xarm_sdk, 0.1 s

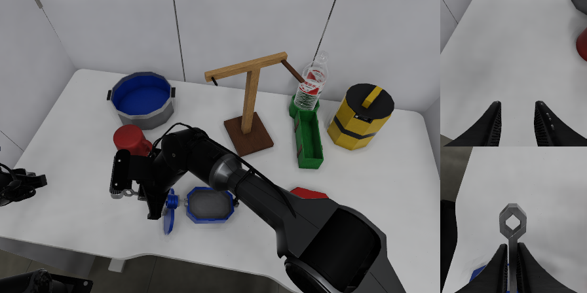R 222 157 148, -10 50 -86, 97 25 3, 6. L 191 388 200, 56 23 -80, 38 -92 0, 26. Camera 20 -46 716, 52 9 -85, 17 -98 0
right.set_servo_cartesian([222.1, 157.3, 148.0, 178.0, -30.9, 105.6])
right.set_gripper_position(50)
left.set_servo_cartesian([190.7, 387.7, 200.4, -179.7, -37.1, 22.3])
left.set_gripper_position(221)

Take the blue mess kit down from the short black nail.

right.set_servo_cartesian([221.2, 131.2, 110.9, 180.2, -21.9, 105.5])
right.set_gripper_position(0)
left.set_servo_cartesian([190.7, 387.7, 200.4, -179.7, -37.2, 22.2])
left.set_gripper_position(224)
